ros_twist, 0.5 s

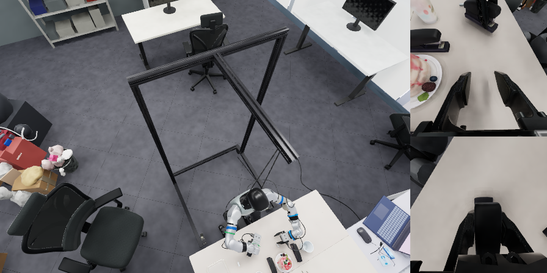R 233 -77 26, -21 24 -95, 79 61 -2, 30. L 295 90 52, -14 -74 -65, -98 18 2, 45. Camera 138 -433 1800, -44 23 -87, 47 88 0

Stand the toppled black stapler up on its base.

right_twist: {linear: {x: 0.053, y: 0.090, z: -0.003}, angular: {x: -0.01, y: 0.00, z: -1.05}}
right_gripper: {position: 0.018}
left_twist: {linear: {x: 0.001, y: 0.001, z: 0.000}, angular: {x: 0.00, y: 0.01, z: -0.01}}
left_gripper: {position: 0.046}
